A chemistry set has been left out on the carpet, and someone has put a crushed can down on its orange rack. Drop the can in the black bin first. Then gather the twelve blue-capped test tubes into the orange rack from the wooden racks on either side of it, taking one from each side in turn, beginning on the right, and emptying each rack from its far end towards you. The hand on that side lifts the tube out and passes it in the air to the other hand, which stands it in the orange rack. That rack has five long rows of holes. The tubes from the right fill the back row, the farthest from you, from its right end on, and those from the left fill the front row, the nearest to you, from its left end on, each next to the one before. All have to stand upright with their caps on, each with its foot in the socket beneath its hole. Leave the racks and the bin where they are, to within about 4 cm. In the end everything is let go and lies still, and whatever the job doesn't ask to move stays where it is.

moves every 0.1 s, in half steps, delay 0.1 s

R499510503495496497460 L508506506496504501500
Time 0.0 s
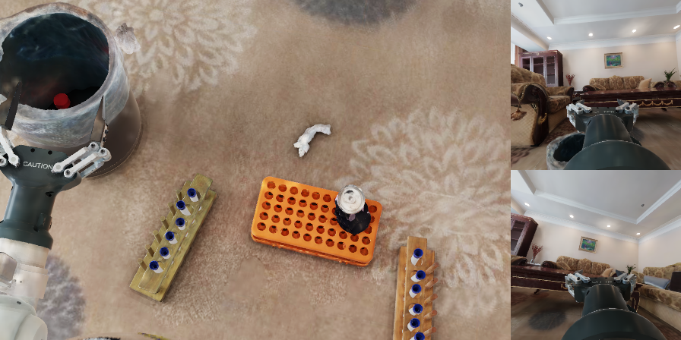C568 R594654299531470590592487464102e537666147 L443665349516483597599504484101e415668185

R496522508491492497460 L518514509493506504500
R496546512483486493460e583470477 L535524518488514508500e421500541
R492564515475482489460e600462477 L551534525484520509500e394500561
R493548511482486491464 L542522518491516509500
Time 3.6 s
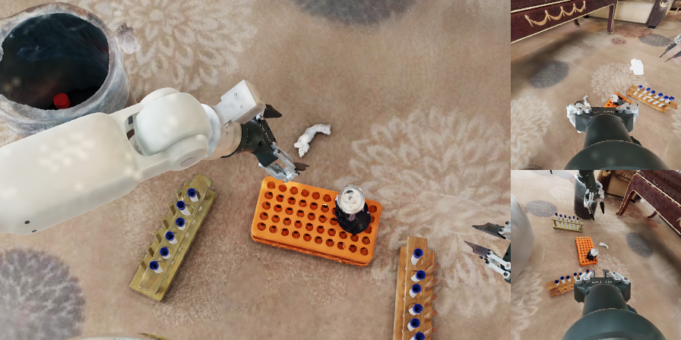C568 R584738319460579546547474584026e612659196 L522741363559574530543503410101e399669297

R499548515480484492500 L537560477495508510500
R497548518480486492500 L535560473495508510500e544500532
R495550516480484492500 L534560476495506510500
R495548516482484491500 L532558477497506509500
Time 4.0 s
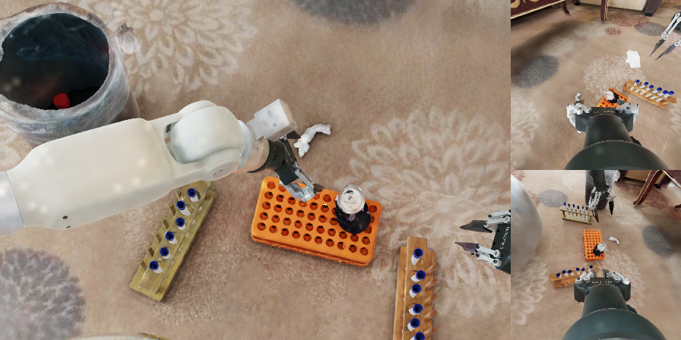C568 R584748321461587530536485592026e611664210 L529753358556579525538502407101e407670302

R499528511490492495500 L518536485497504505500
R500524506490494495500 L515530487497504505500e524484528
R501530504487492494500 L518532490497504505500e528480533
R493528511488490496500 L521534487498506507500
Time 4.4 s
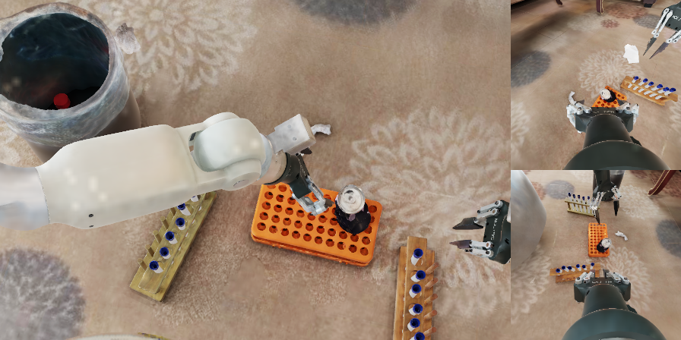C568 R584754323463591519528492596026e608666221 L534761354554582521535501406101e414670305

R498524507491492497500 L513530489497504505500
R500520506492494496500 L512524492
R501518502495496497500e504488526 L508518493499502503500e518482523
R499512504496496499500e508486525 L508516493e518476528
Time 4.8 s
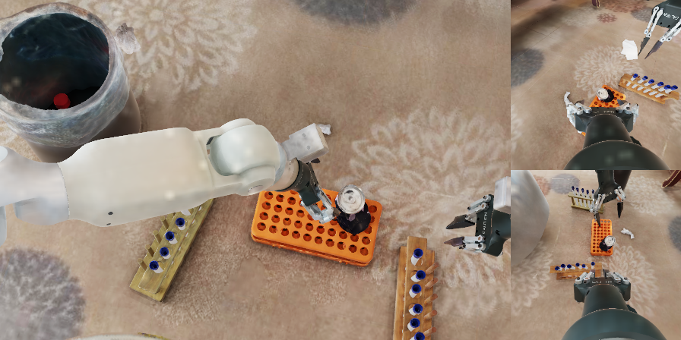C568 R583758324464593511523497597026e606667229 L537766352552583518532501405101e419669308

R506512500495496497500 L506512500501502504500
R501512504495496497500 L507514496
R496514501495496497500 L508514491499502503500
R499512503495496497500 L504512494e518480521
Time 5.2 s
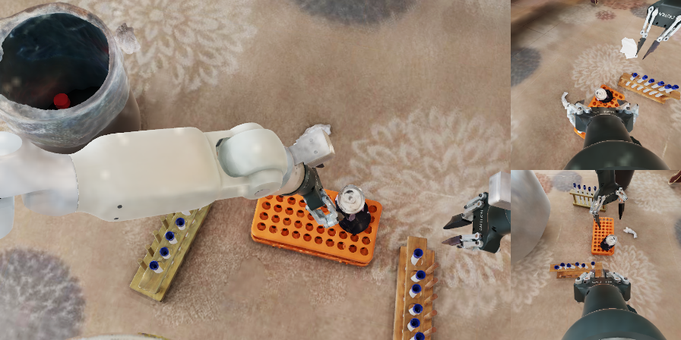C568 R583760325465593508521499598026e607666232 L539768351551584518532501405101e422667311

R500506500e504490513 L503508497e511478521
R501502502e506490506 L499502504
R506502500
R504502499
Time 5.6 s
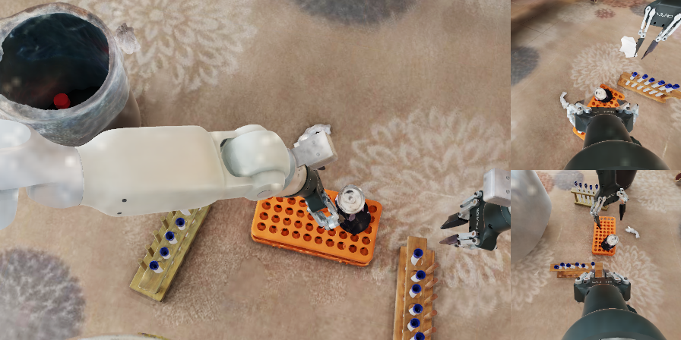C568 R582761325466594505519501598026e606665235 L539770351550585517531501405101e424665314

hold
hold
L502500499501504502500
L502502499501508502500
L504502501503518503500
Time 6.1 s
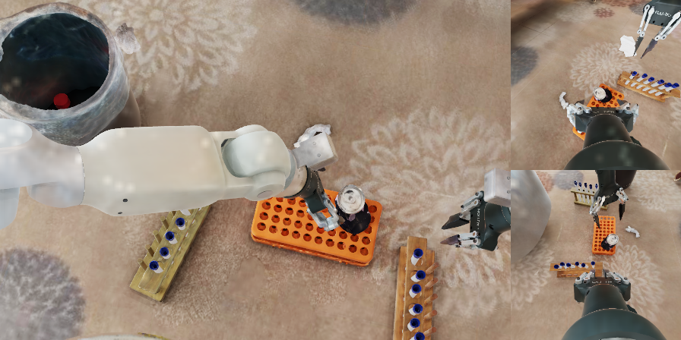C568 R583762325466594505519501598026e607665235 L540770350550585516529501404101e424664314

L503506503506524504500e526460534
L506508504506532506500e537452540
L504510507509538509500
L503510509509538509500
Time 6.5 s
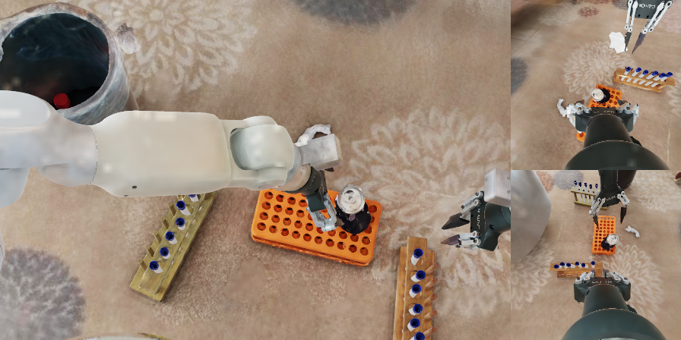C568 R583762325466594505519501598026e607665235 L541771349551586510513504401101e428658319

L504510505507538508500
L503510508509536508500
L503510508509536508500
L504510505507538508500
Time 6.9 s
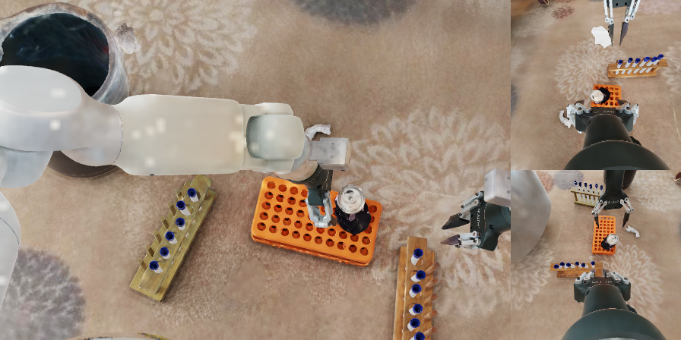C568 R583762325466594505519501598026e607665235 L544773349547588501482510402101e438652324

L505510509507538508500
L504510511509538508500
L501512510509538508500
L501512508509536508500
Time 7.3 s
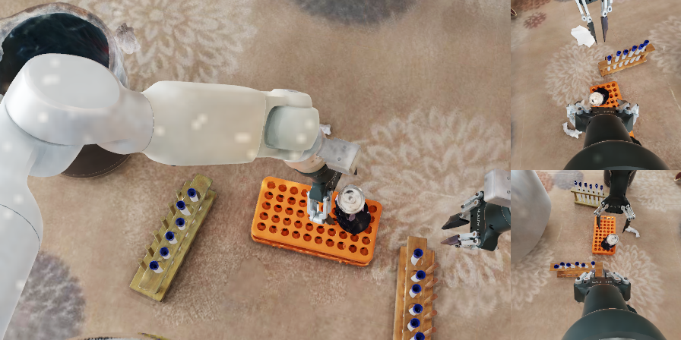C568 R583762325466594505519501598026e607665235 L546775348543590492455514412101e448649325

L503510509509536508500
L508524506506530506500e547522482
L513540506506522506500e551538470
L514556497501508504500
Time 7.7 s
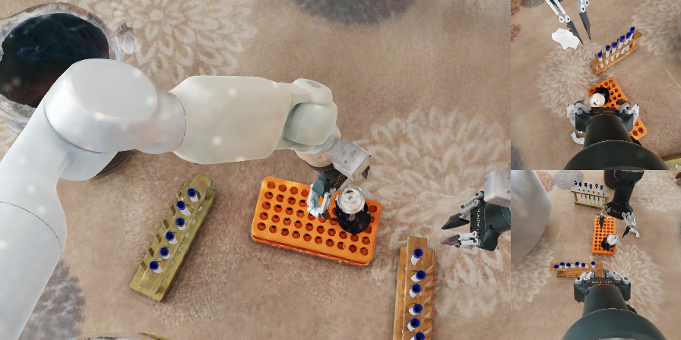C568 R583762325466594505519501598026e607665235 L548779348536592488434516426101e457650323

L518558496
L507548502
L501536502
L499518504501500502460
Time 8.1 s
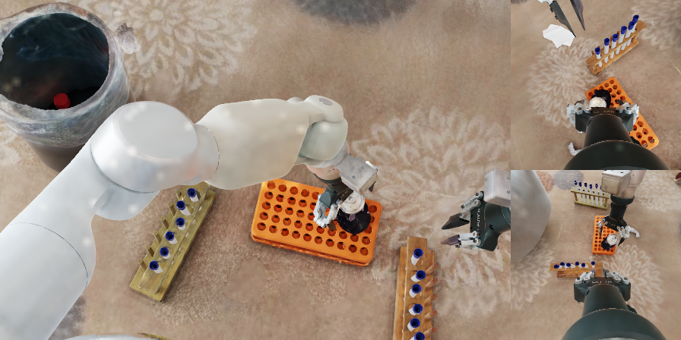C568 R583762325466594505519501598026e607665235 L551788347535593487432515428101e466658316

L505506496497498499460
L504498501497498499460
L501498502498498501460
L497504497498500501460
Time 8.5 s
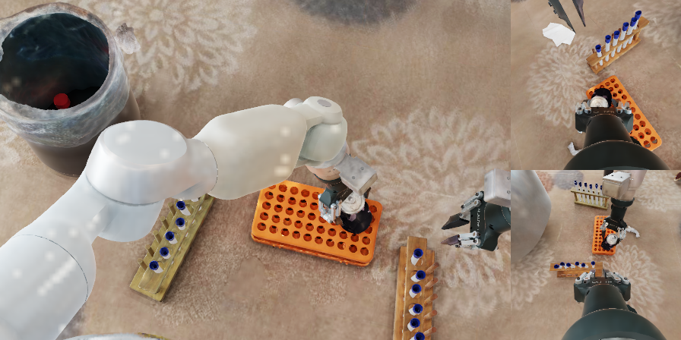C568 R583762325466594505519501598026e607665235 L551789348535593488432516428071e465664312

L497504497498500501460
L497504497499500503460
L497488497
L497470497
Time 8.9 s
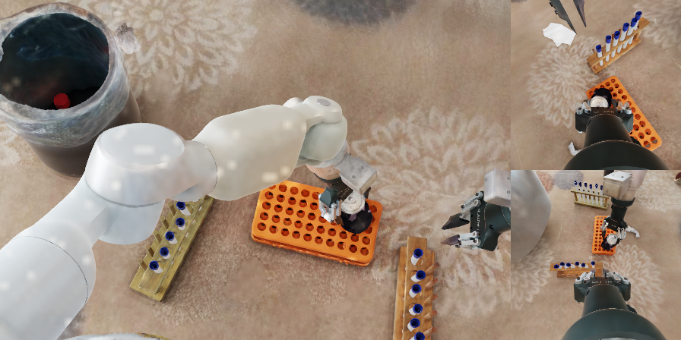C568 R583762325466594505519501598026e607665235 L551789347535593487433515428069e464664312

L494430502
L492398507501500497460
L478382516500496494460
L463386516498492494466
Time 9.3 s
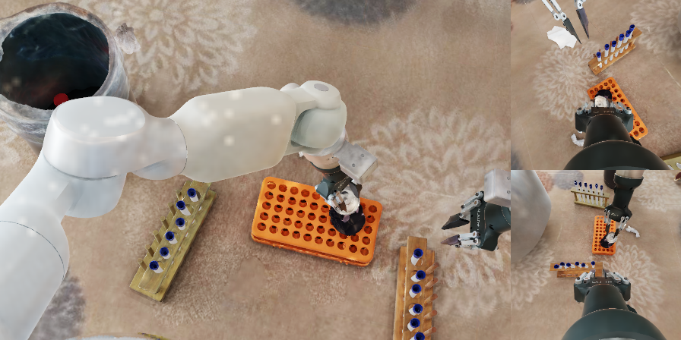C568 R583762325466594505519501598026e607665235 L548776348534593487434514426028e453659318

L434408528496486495478
L500500500500500500491
L500500500500500500500
L507488483
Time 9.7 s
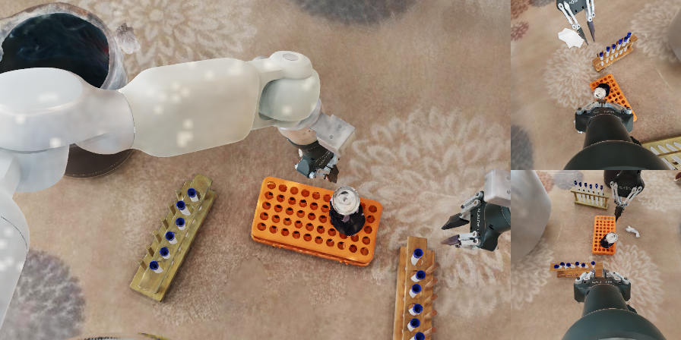C568 R583762325466594505519501598026e607665235 L540765353536593489439515422000e440654323

L479478526
L503490509
L508492504
L504494505
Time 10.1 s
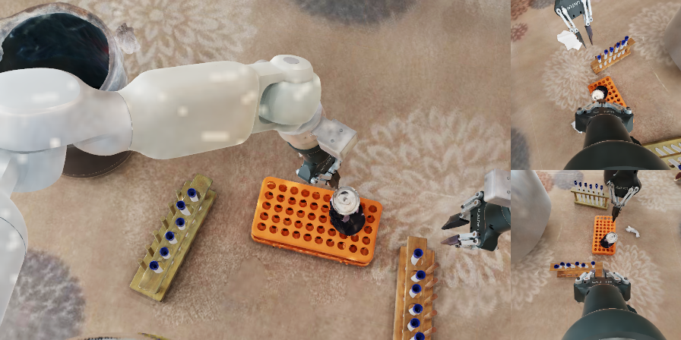C568 R583762325466594505519501598026e607665235 L540765350536592487439513422000e439654323

L503496503
L501498502
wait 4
L500504500500502500540
L502508499503504501540
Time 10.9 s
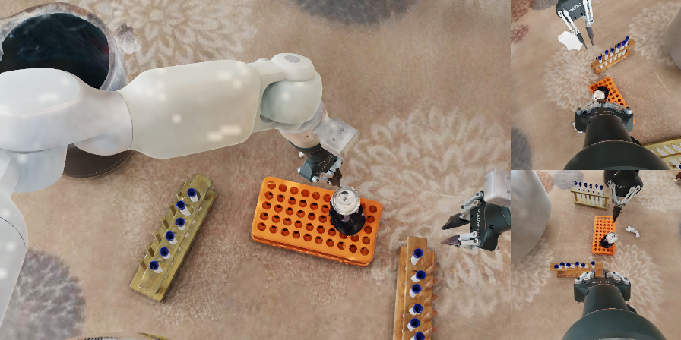C568 R583762325466594505519501598026e607665235 L541764351537592487438514423003e440654323

L504518499504510505540
L509526495504514505540
L511536496506520506540
L509544497509524509540
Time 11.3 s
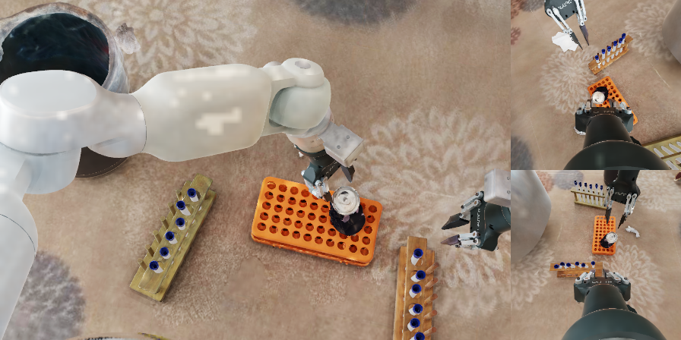C568 R583762325466594505519501598026e607665235 L542768349534593487432514429058e444655322

L511546494509524509534
L511544496509520508521
L506544500506514506510
L506544498504508505500
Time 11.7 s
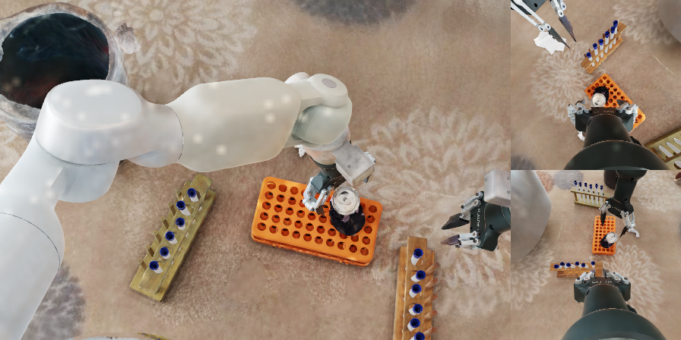C568 R583762325466594505519501598026e607665235 L545776348527596487420515441099e455657320

L504544501e532528475
L504546499e530530471
L507544496
L508542499
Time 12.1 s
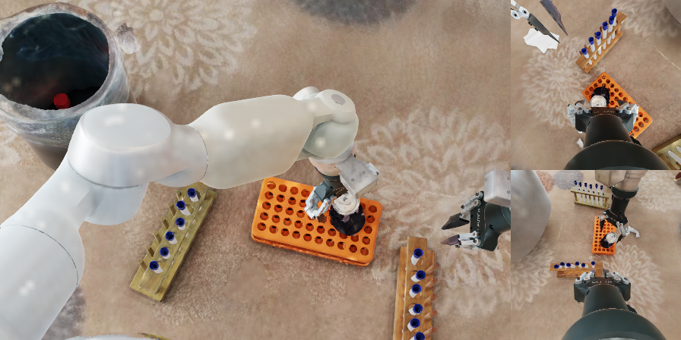C568 R583762325466594505519501598026e607665235 L547785346525596488418514444100e462661315

L503532503
L499522498501498497500
L504512501498500501500
L503506501499500503460
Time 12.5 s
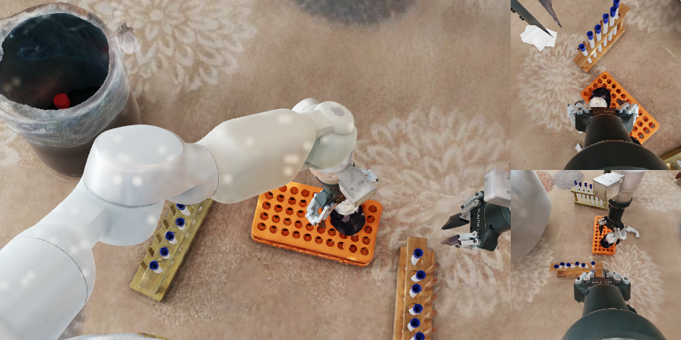C568 R583762325466594505519501598026e607665235 L548790346526596489419515444100e465665311

L502502506499500503460
L503502501496500501460
L503502503497500503460
L501502502499500503460
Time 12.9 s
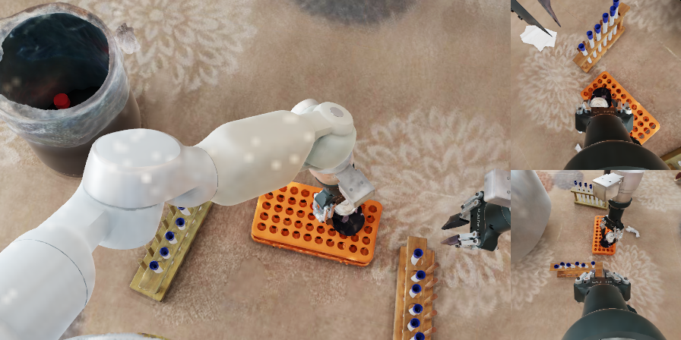C568 R583762325466594505519501598026e607665235 L548791346526596489419516444068e465666310

L504502501499500503460
L503502501499500503460
L502484499
L502468499
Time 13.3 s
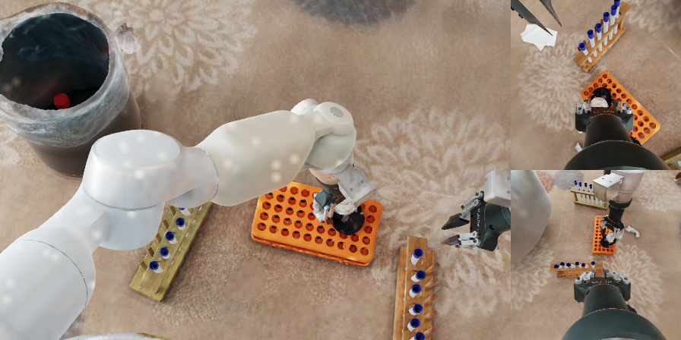C568 R583762325466594505519501598026e607665235 L548791347526596490419516444068e465666310

L503426508
L495398510
L480384515499494496490
L468388517498490494490
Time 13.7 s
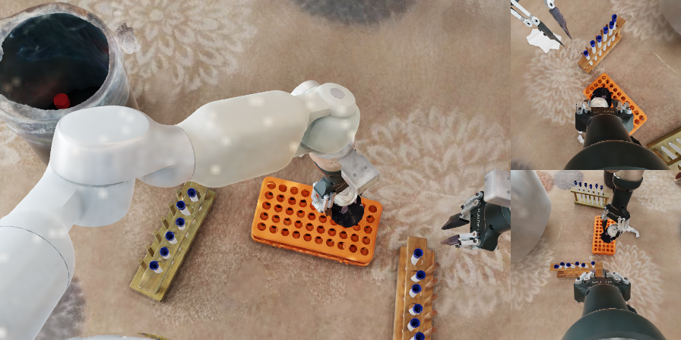C568 R583762325466594505519501598026e607665235 L545776347525596488420513442068e454662317

L436410530498484494490
L425422534497480492490
L424442532497482492490
L436454530498486494490
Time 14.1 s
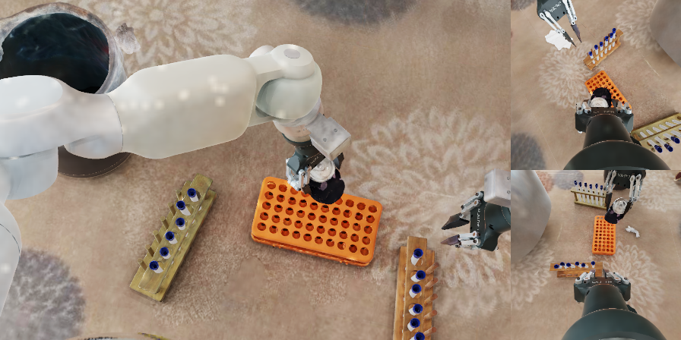C568 R583762325466594505519501598026e607665235 L534761352529595489427514433068e436656321

L446460527498486494490e435496490
L463472521499490496490e456500489
L460474520499488496490
L452468520497486497490
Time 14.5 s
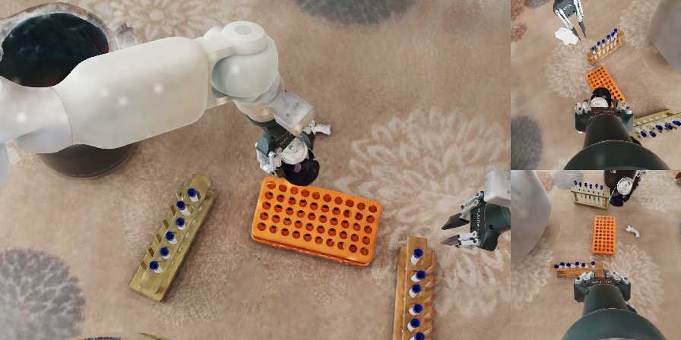C568 R583762325466594505519501598026e607665235 L522753357533594490435515426068e421654320

L435462532499484496490
L457474523499490498490
L460474520499490496490
L453468522499488496490
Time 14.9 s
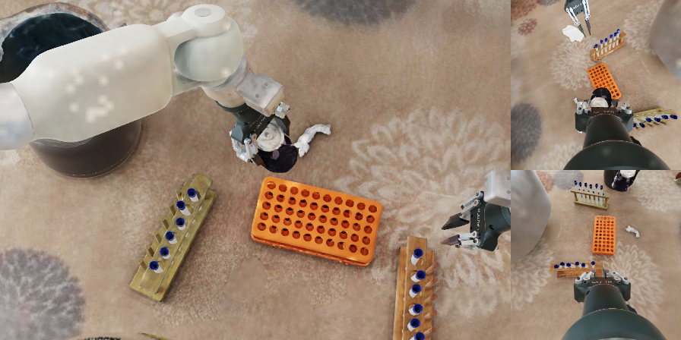C568 R583762325466594505519501598026e607665235 L513748361536593491442515420068e412652318

L432462535499484496490
L456472521499490498490
L458474520499490498490
L453468522499486496490
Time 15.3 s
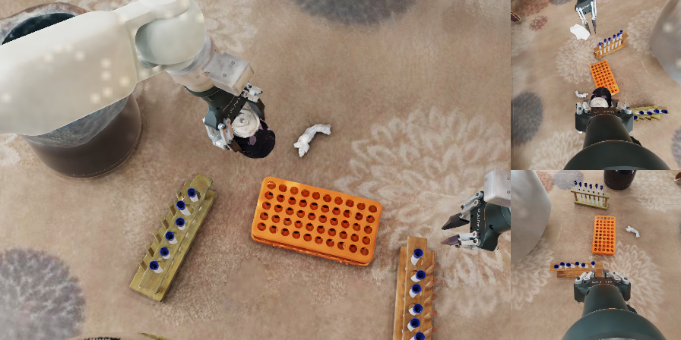C568 R583762325466594505519501598026e607665235 L503743365539592493449515415068e404649316

L434462535499482496490e452492476
L455474523499488498490e468498481
L458476520499490496490
L448470522497488497490
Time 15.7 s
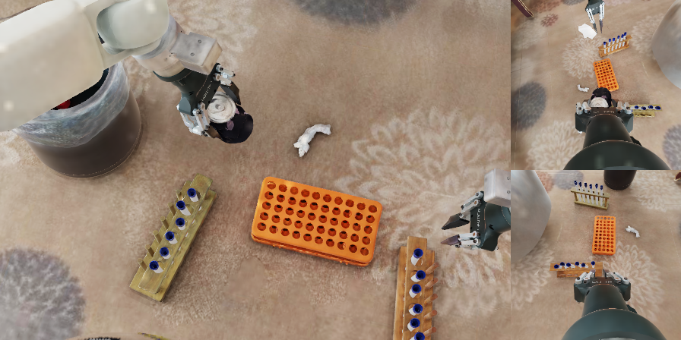C568 R583762325466594505519501598026e607665235 L493737369542591494458514410068e396647312

L431464534499484498490
L456472525499488498490
L457472523499488498490
L447470524499486496490
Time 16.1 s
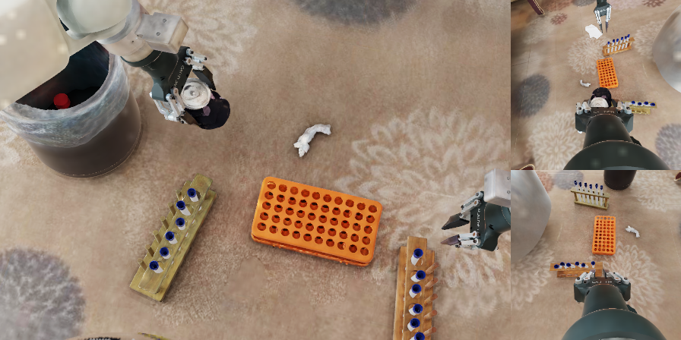C568 R583762325466594505519501598026e607665235 L484732373544590496465513407068e391644310

L429464532499484496490
L453476522499490498490
L453480524499488498490
L443478525497486497490
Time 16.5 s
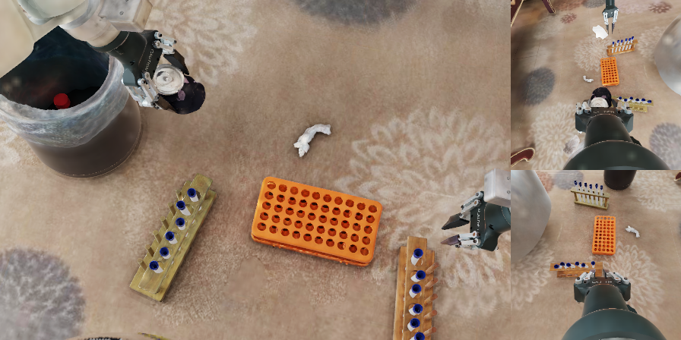C568 R583762325466594505519501598026e607665235 L474726378547588498474512404068e385641306

L422476537497482497490
L448484526499486498490
L449490523499488498490
L441492526497486497490
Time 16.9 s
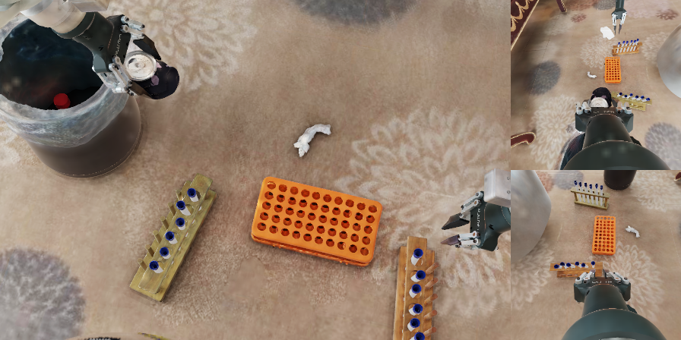C568 R583762325466594505519501598026e607665235 L463723382549587501484510402068e381638304

L420490537497482499490
L444492527500486500490
L447498524499488498490
L439502525497486497490
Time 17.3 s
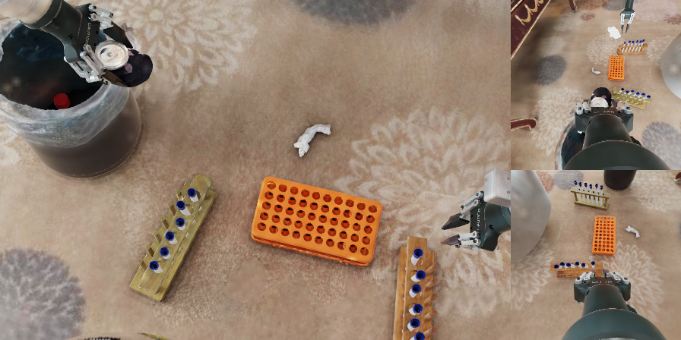C568 R583762325466594505519501598026e607665235 L452721387551586504493509401068e378637302

L418504534497482497490
L443502525499486498490
L444506523499488498490
L439508527497486497490
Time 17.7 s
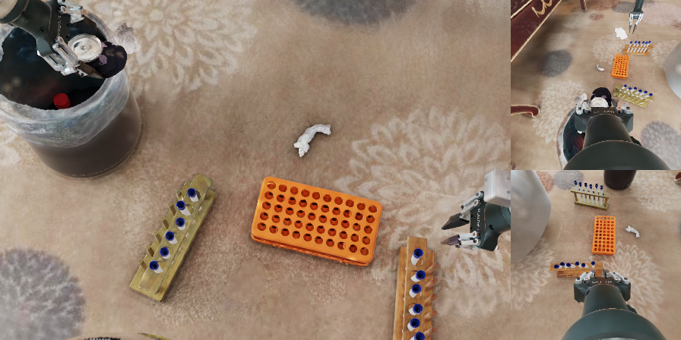C568 R583762325466594505519501598026e607665235 L441722392552585507502507400068e377637300

L422512532497482499490
L449508523499488498490
L454508522499490498490
L454508522497490499490
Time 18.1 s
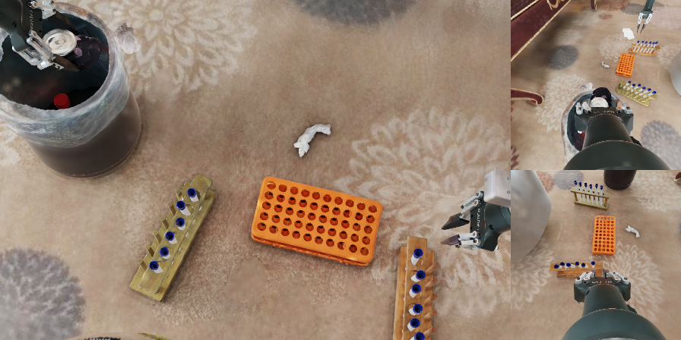C568 R583762325466594505519501598026e607665235 L430724396553584510511505401068e378637301

L450506521497488499490
L460502520499490498490
L469502515499492498490
L479500513
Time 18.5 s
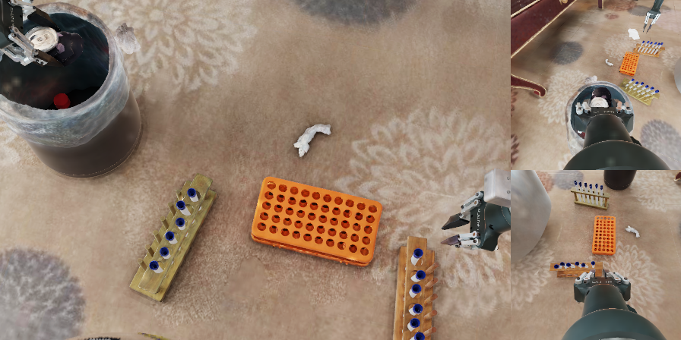C568 R583762325466594505519501598026e607665235 L422726399553584512518503402068e379638302

L481500513500496500490
L482500510
L482500508500496500490
L484500508
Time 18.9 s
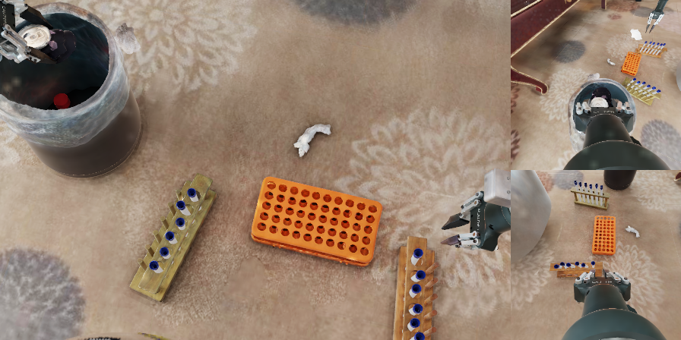C568 R583762325466594505519501598026e607665235 L419727401554583513520503402068e380638303

L484500509499496498490
L488498508
L492496507500498500526
L497496505502498499526
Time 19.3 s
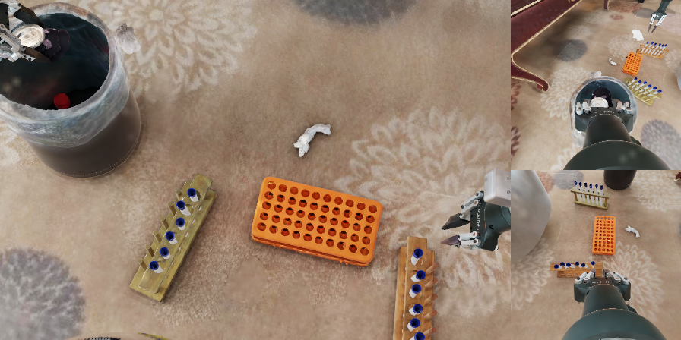C568 R583762325466594505519501598026e607665235 L416727402554583514522502403069e381639304

L499498503502500499523
L497498499500500500507
L494496502
L495498504
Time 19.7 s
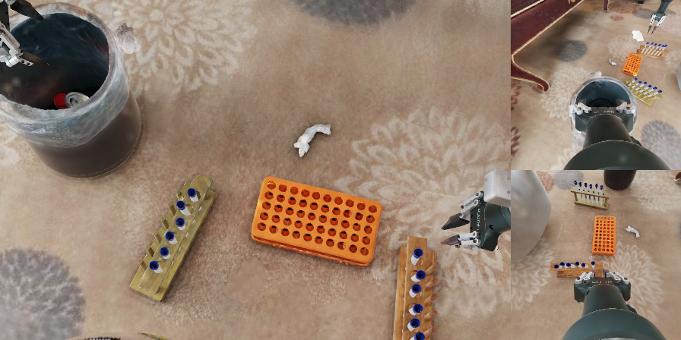C568 R583762325466594505519501598026e607665235 L416727402554583514522502403092e381639304

hold
hold
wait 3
R494508496 L515498493
R489518491 L529496486
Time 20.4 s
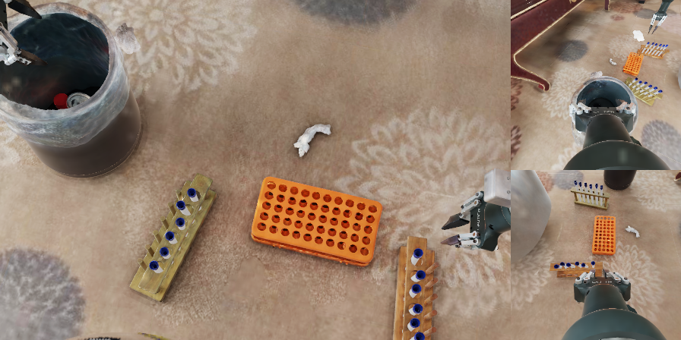C568 R583762325466594505519501598026e606665235 L416727402554583514523502403092e380638303

R480530484 L550492473501502497500
R475534481 L563490466
R473534482 L566490463499504496500
R478528486 L570488464501504496500
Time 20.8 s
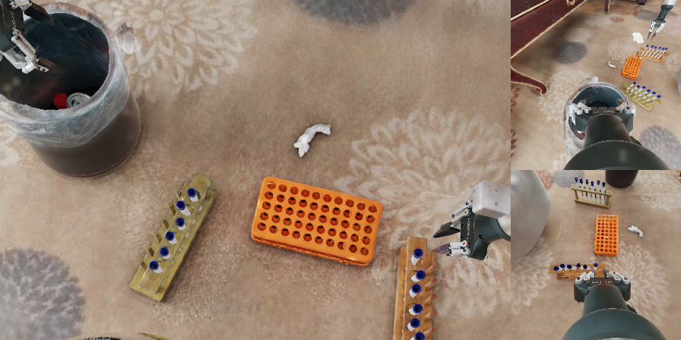C568 R580767323466594506519501598026e605667234 L425726398555582515523502403092e376638299

R482524489 L566488465
R483524493 L569488460501504497500
R488518496e501498502 L548492473
R492518496e499498504 L544496473499502496460
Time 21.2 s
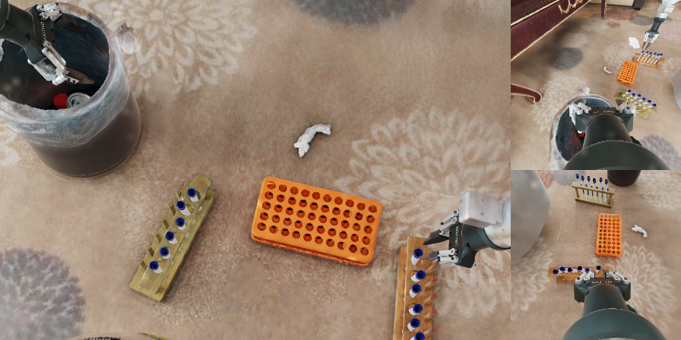C568 R577771321466594506519501598026e604669233 L437724392557581515522503403092e373637295

R498518501 L554494472499500496460
R496520501 L570494462501502496460
R494514500 L546494474501502497461
R496514499 L542500473499502498473
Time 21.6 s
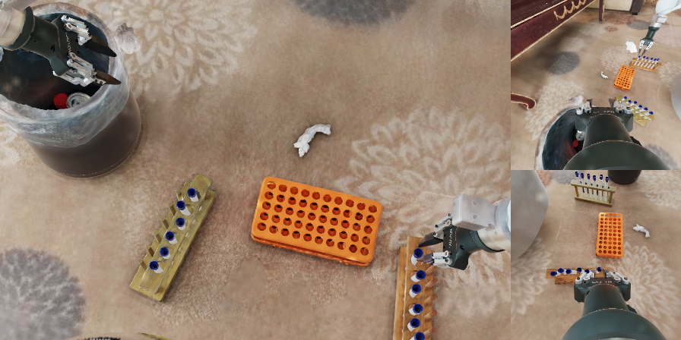C568 R575775321466594505519501598026e603669234 L448723387559579515522502402046e372637293

R496516499 L552500472499502498485
R493518498 L569504460
R495512497 L550502473e502516493
R497506499500500500474 L549506471501502496500e504520492
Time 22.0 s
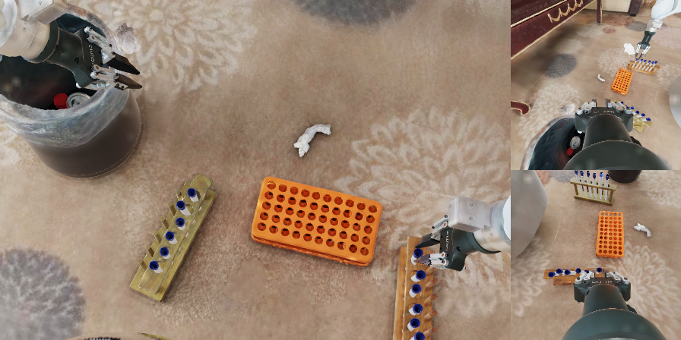C568 R574777321466594505519501598026e602670235 L458723382560579515521502402025e372638293

R498504501500500500474 L556508471
R499504498500500500483 L571512459499502496500
R499504498500500500486 L550506473
R499504498500500500486 L544510473499502496500
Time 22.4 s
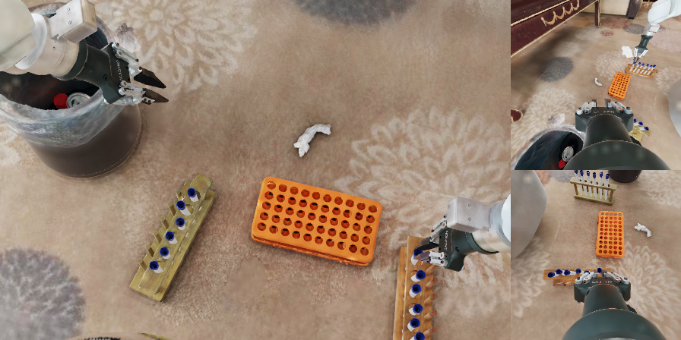C568 R574777321466594506519501598014e602670235 L468725377561578515521502402025e373642292

R499504498500500500486 L553518470
R499504498 L573522459499504496500
R499504498 L547514472
R499494498 L540518474499502498500
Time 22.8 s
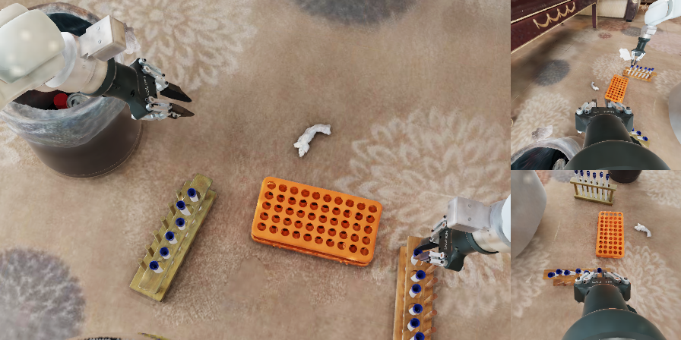C568 R574777321466594506519501598014e602670235 L479728372563576515520502402025e375646292

R499482498 L550522473501500497500
R499472498 L570528456
R499478504 L542518469
R499464504 L541518472499502496500
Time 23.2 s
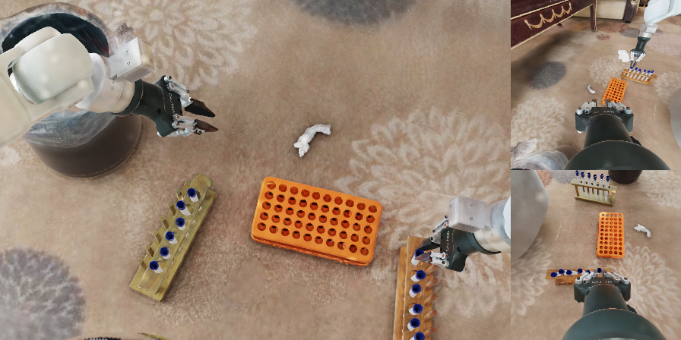C568 R574775320466594505519501598014e604669234 L488732367564575515520502402025e378650293

R499444503 L550524473
R501430508 L568530458499504496500
R496454508 L543516471
R497454505 L538518475
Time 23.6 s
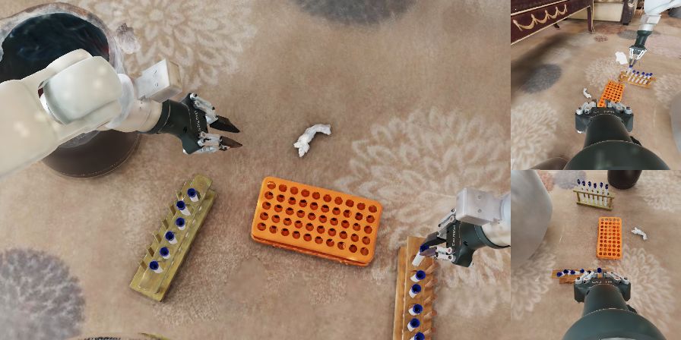C568 R574766321466594505519501598014e606666232 L498736362566574515519502402025e382655293

R496442501500502500490 L550524473499500498500e520516510
R500428506 L568530458498502494500e527524510
R496452508 L541518472
R475462508503504501490 L540516476
